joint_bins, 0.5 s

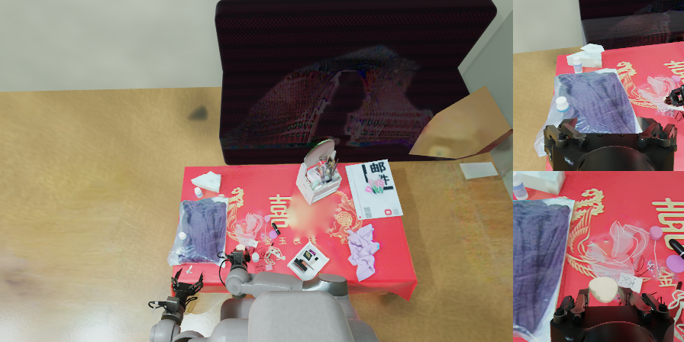R joints -31 85 -57 81 81 -4 74, 412 120 88, 61 3 -79, 4 -100 0, 41. L joints 118 -64 -44 -119 -24 7 7, 295 321 198, 82 -12 -56, -16 -99 -2, 88. Camera 62 21 1518, 48 1 -88, -1 -100 -2

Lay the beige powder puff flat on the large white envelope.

127 98 142 147 131 125 122 82 128 128 128 128 128 128 128 255
